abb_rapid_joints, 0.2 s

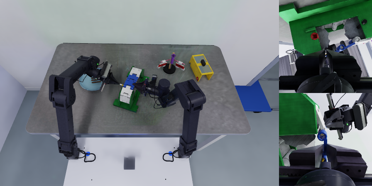R joints 19 118 43 69 -50 86, 372 -26 143, 34 94 0, 5 -1 100, 6. L joints -11 121 98 -64 60 108, 381 77 143, -16 -85 -51, 90 -33 28, 0. Camera -166 -34 928, 52 -2 -85, -1 -100 2
T_ROB_R: MoveAbsJ [19.1,117.7,43.3,69.3,-50.2,86.4], vmax, fine, tool0;
T_ROB_R: g_MoveTo 5.8;
T_ROB_L: MoveAbsJ [-11.4,121.1,97.8,-63.9,59.5,108.1], vmax, fine, tool0;
T_ROB_L: g_MoveTo 0.0;

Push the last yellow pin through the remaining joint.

T_ROB_R: g_MoveTo 0.0;
T_ROB_L: MoveAbsJ [-9.4,127.3,101.5,-73.4,69.1,122.1], vmax, fine, tool0;
